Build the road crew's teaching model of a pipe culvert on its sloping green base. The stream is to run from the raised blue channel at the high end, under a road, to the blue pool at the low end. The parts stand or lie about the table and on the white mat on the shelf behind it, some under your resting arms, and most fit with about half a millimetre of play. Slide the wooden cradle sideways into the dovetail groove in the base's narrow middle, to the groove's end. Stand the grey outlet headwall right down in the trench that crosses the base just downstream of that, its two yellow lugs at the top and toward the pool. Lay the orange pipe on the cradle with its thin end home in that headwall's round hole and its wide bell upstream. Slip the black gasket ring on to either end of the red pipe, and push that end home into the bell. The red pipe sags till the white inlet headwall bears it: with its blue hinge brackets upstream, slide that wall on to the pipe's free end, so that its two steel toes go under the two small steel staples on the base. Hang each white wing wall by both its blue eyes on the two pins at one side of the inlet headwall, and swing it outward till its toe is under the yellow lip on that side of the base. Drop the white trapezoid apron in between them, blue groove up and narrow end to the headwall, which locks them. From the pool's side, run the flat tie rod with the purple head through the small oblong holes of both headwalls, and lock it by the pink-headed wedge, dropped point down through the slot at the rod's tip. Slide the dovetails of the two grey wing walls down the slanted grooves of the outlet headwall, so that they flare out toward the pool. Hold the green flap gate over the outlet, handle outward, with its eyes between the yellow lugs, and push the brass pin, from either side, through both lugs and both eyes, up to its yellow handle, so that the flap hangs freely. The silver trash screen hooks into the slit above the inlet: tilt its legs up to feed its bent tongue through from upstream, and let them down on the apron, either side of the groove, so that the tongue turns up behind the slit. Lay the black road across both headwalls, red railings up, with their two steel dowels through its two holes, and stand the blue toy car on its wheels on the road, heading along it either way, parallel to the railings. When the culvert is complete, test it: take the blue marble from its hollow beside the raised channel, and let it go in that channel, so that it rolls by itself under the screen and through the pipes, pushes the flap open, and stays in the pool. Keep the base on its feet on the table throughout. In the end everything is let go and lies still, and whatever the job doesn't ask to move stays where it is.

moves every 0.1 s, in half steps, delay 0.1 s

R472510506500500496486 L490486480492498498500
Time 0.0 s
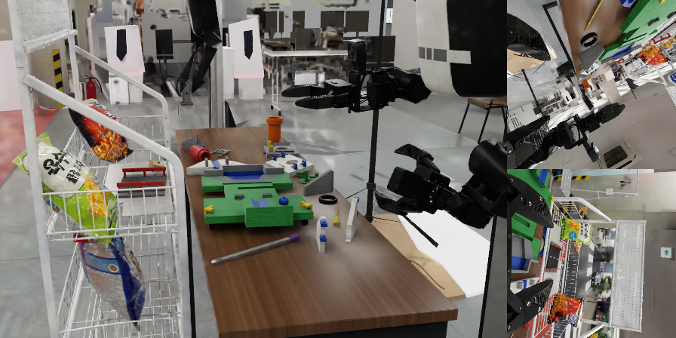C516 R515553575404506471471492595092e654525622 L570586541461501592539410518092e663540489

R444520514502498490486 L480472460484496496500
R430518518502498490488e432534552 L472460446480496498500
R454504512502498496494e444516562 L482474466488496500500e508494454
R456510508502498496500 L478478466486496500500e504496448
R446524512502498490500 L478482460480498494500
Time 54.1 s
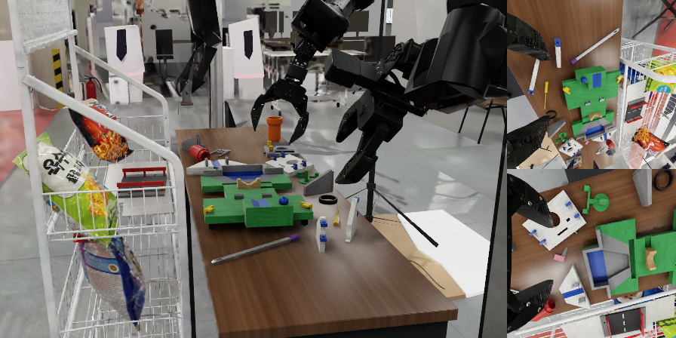C516 R510588602463592486407465514092e575489668 L535570489458577549510451587092e633523430

R510504542492536490500
R508504542492536488500
R508504540494534486500
R508504540496534486500
R506504536498534484500
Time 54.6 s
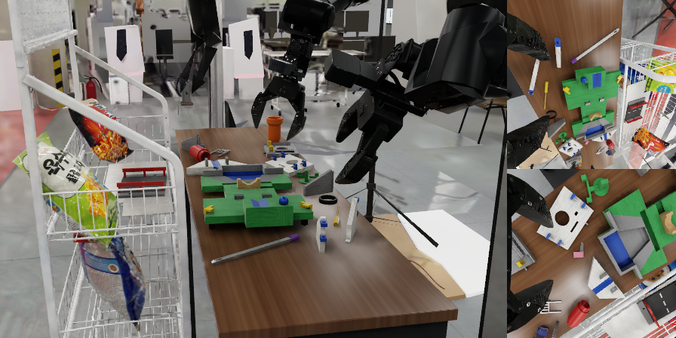C516 R510588614468594492414475545092e576486669 L535570489458577549510451587092e633523430

R506504534500534482500
R504502532502534480500e484544484
R504502532502534480500e480548480
R504502528500534480500
R506504532502532478500
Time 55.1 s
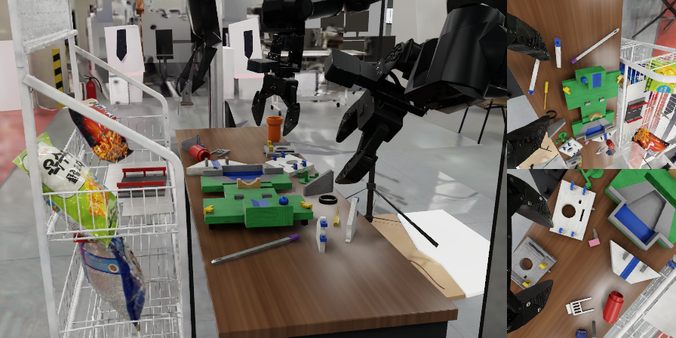C516 R511588623483599502429486569092e572492666 L535570489458577549510451587092e633523430

R502502532502532478500
R502502530500534480500e462494482
R504504534502534480500
R506506538504534478500
R506506522502520486500
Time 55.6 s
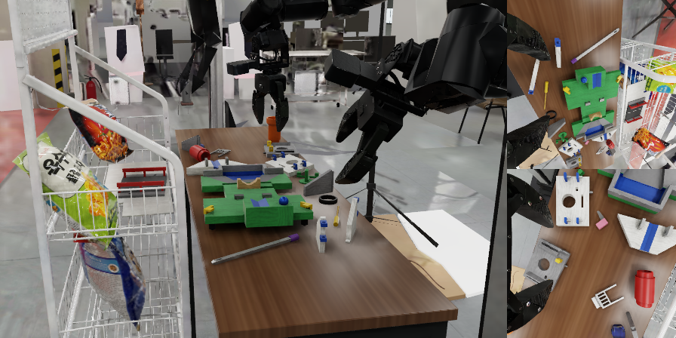C516 R511588632502600507450495587092e564495660 L535570489458577549510451587092e633523430

R504504520502518488500
R510504516502520486500
R506504522502520486500
R506506512500512492500
R506504508502510492500
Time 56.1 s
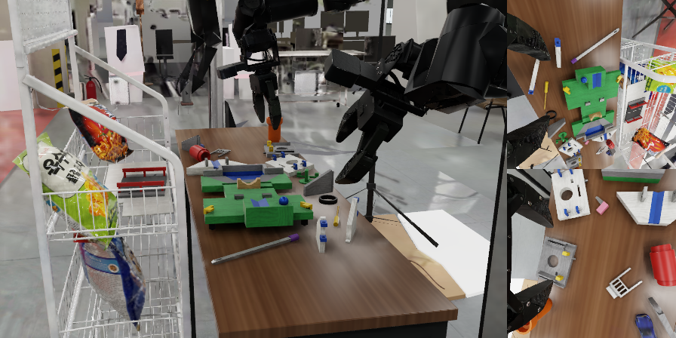C516 R511588638513599507465498594092e558491657 L535570489458577549510451587092e633523430

R508506508502512490500
R506506512500514490500
R506504514500514490500
R506502512502512490500
R506504504502506494500
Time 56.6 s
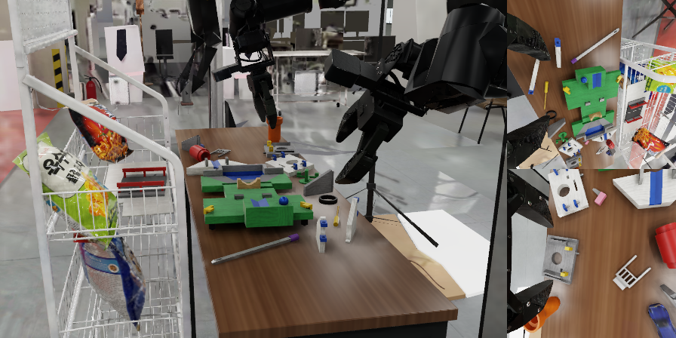C516 R512588641521598507475499597092e554489654 L535570489458577549510451587092e633523430

R506504500
R506506496
R504504496
R504504496
R504504496
R504504496
R504504496
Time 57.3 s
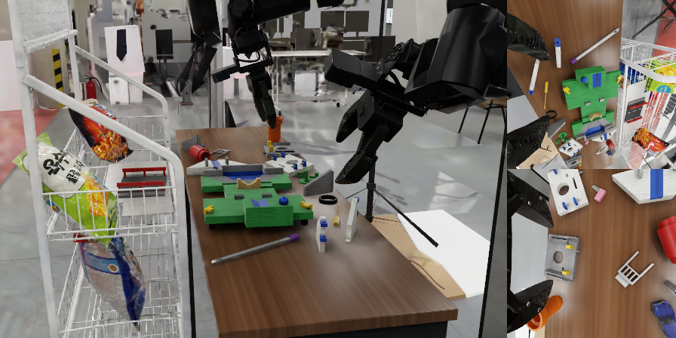C516 R512588641523597507477498597092e552488653 L535570489458577549510451587092e633523430

R502502498
hold
R502506514500514492500
R502510530502528484500
R498520534506522488500
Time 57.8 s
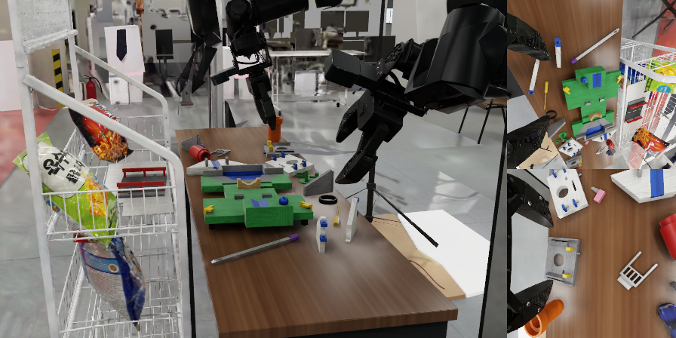C516 R513589641528596504483501599092e550488651 L535570489458577549510451587092e633523430

R498526526506510494500
R502530510502506496500
R502524506e486498482
R500520506e488492488
R500514512504502498500
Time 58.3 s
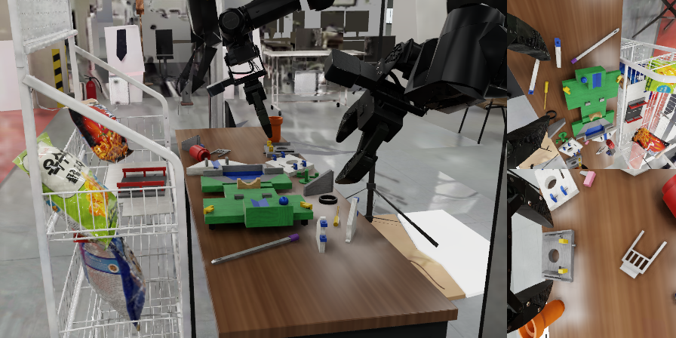C516 R513595645532595503492500600092e544489644 L535570489458577549510451587092e633523430

R500514506
R500514506
R502516506500502498500
R500512504
R500504504
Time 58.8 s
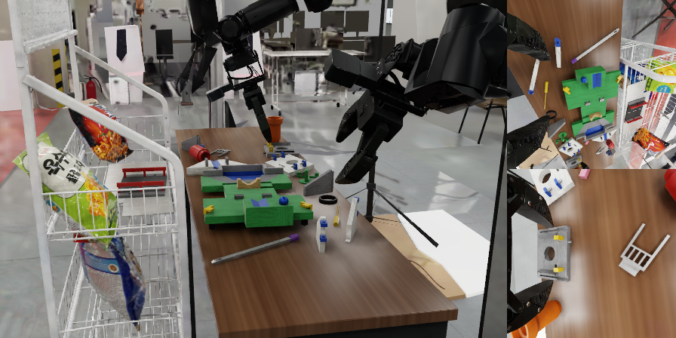C516 R513599645534594503493499600092e542490640 L535570489458577549510451587092e633523430

R500500504e498490500
Re498490500
R500500504
hold
hold
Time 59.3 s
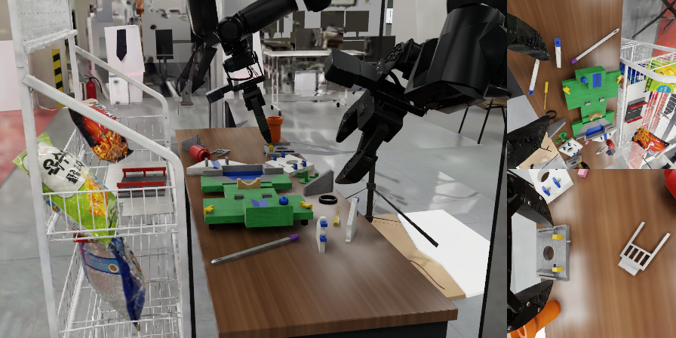C516 R512599646534594503493499600092e541489639 L535570489458577549510451587092e633523430

hold
hold
hold
hold
R500504500
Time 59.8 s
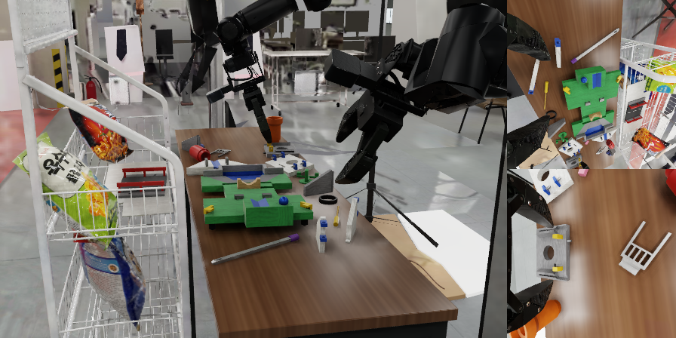C516 R513599646534594503493499600092e541489640 L535570489458577549510451587092e633523430

R502510500
R506516500
R508516500
R506516500
R504510500500500500460
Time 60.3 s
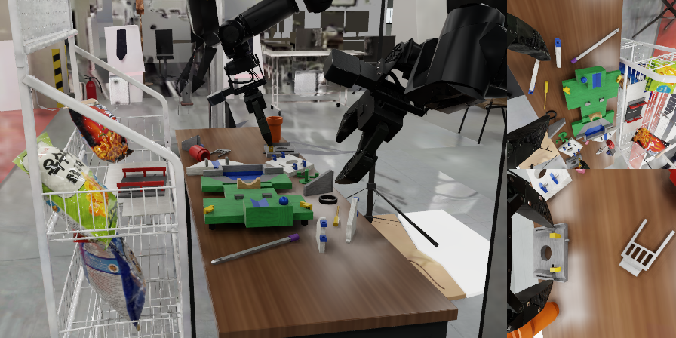C516 R513602646534594503494499600092e541490640 L535570489458577549510451587092e633523430

R502504498500500500460e498492500
R502500500500500500465e498490500
R500500504500500500482
R500500500500500500481
R500500500500500500481
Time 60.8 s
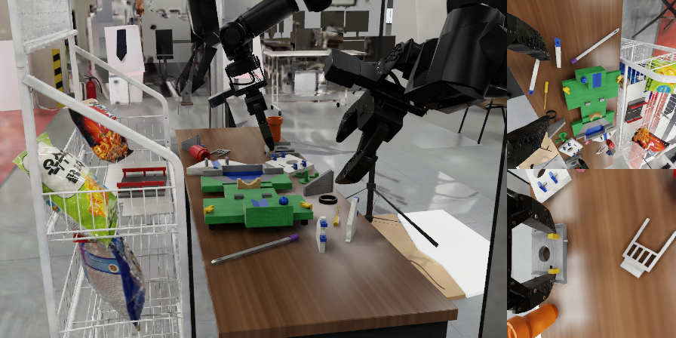C516 R514603646534594502494500600072e541490640 L535570489458577549510451587092e633523430

hold
hold
hold
hold
hold
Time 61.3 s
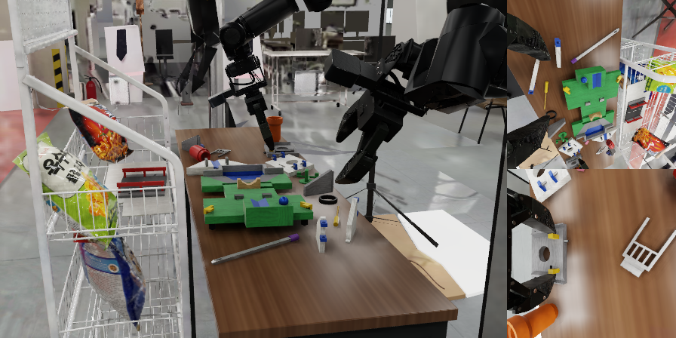C516 R514603646534594502494500600072e542489641 L535570489458577549510451587092e633523430

R496460492496496504490
R494422484494492508490
R488398472488486514490
R486394456482482516490
R484398448480478520490
R484404444478476522490
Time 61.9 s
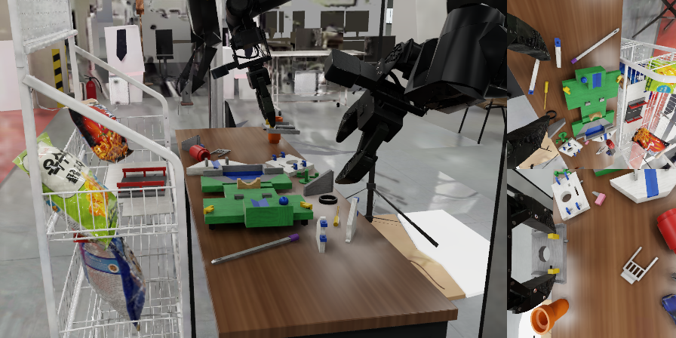C516 R513582641525597497484507598072e551478653 L535570489458577549510451587092e633523430

R486430440478474520490
R484450438480472522490
R486474438480472522490
R486488438480472520490
R488496438482472520490e524494516
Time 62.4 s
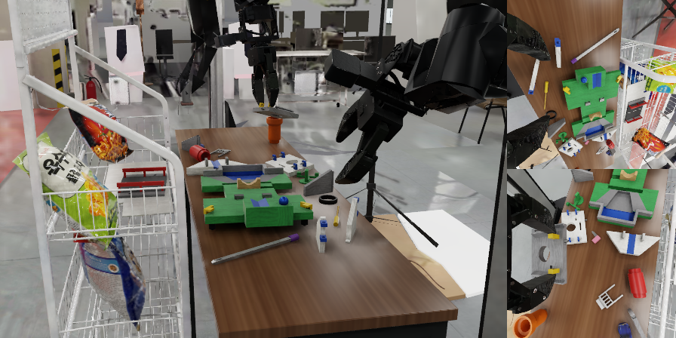C516 R509569625508598481457520588072e562473663 L535570489458577549510451587092e633523430

R490498438480472520490
R492500442482472520490
R492500442482472520490
R494500440480472518490
R494502442480474518490
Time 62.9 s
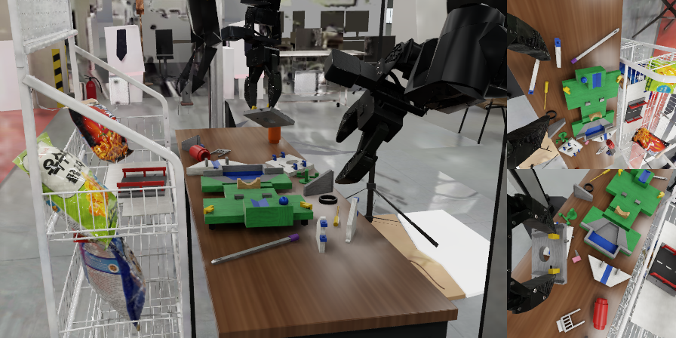C516 R505569612498594467435524572072e567474666 L535570489458577549510451587092e633523430

R494502440480474518490
R494502442478474516490
R494502442476474516490
R494504446476476516490
R496504446476478514490
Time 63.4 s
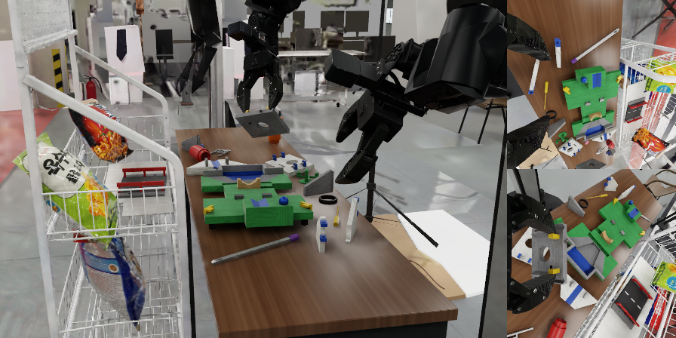C516 R503568596493585448417524550072e570476667 L535570489459577549510451587092e633523430

R494502446476478514490
R490502446476476514490
R490504448476476514490
R490506450476478514490
R490506450476478512490
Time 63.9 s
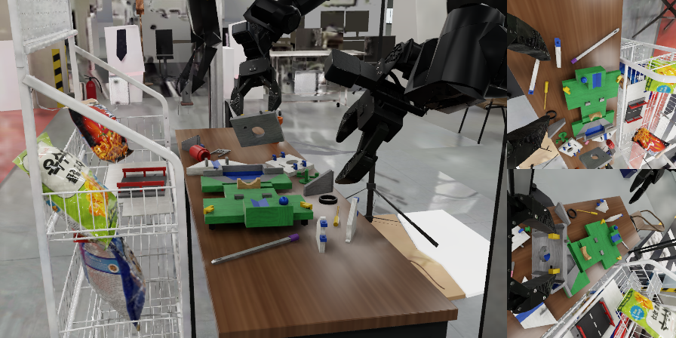C516 R500568580497568427405519523072e565480664 L535570489459577549510451587092e633523430

R490508450474478512490
R488510452474478514490e464544470
R490522456474480514490e464556464
R486522452472482514490
R488530460474486512490
